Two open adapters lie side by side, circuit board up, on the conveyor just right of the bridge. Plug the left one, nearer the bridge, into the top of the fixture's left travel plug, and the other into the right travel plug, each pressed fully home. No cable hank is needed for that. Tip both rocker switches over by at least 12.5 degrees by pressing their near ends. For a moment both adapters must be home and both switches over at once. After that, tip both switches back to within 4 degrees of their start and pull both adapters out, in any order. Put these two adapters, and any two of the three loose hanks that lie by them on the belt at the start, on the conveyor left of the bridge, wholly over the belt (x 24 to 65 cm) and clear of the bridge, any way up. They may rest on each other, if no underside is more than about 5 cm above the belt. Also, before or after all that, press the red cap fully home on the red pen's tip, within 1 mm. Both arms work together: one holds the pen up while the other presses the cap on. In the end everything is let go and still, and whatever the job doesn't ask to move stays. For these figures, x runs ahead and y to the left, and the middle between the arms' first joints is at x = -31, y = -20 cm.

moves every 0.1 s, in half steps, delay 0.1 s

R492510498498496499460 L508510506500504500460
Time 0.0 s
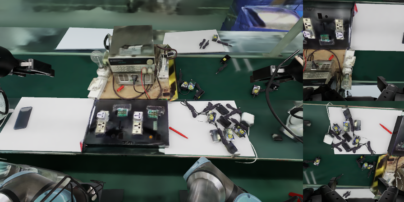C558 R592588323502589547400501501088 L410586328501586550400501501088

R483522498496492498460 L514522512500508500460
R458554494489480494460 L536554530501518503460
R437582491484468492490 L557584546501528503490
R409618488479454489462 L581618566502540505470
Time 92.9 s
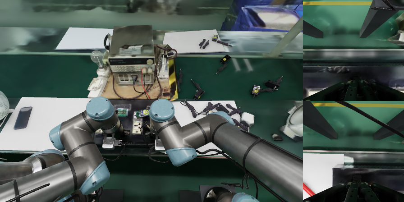C558 R509674299500600500400500502000 L460673301499600500400499503001

R501492498
R500494500
R500496500
hold
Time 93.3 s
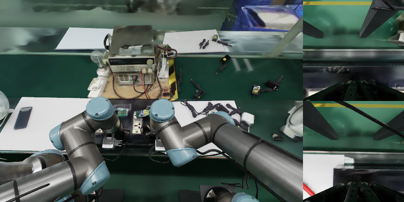C558 R509673299500600500400500502000 L460673301499600500400499503001

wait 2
R499500502
hold
R499502502
R499504502
R500504500
R500506500
R501506498
R501506498
R501508498
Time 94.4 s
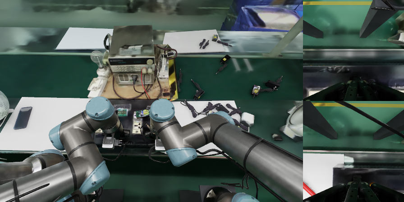C558 R509673299500600500400500502000 L460673301500600500400500503001

R502508496
R501508498
R501506498
R500500500
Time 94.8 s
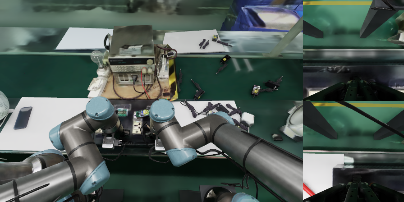C558 R509674299500600500400500502000 L460673301500600500400500503001

hold
R501498498
R501496498
R501494498
R501494498
R500494500
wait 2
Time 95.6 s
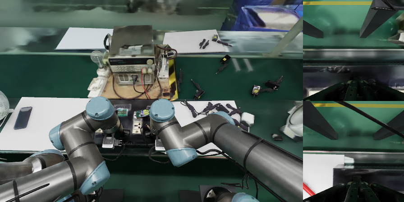C558 R509673299500600500400500502000 L460673301500600500400500503001

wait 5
R499492502 L500490500
R499484502 L500480500
R500482516 L501478514
R502484530 L504476527
R502492542 L503484540
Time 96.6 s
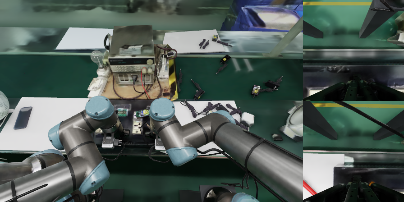C558 R509671299500600500400500502000 L460672301499600500400499502001

R503498549 L504492548
R502508539 L503502540
R500514530 L504510531
R500514518 L503510520
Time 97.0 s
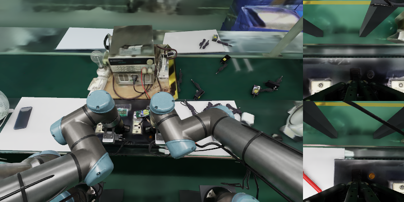C558 R509671304500600500400500502000 L460670306499600500400499502001

R502512510 L503508511
R502508505 L502504505
R501504503 L503502504
hold
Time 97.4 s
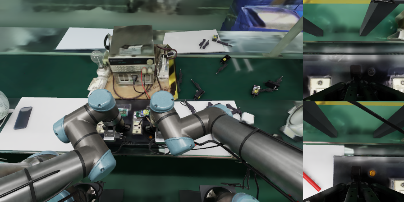C558 R509672306500600500400500502000 L460672307499600500400499502001

hold
R500504500
R500504500 L500500500
R500504500 L500502500
R501504498
R501504498 L500504500
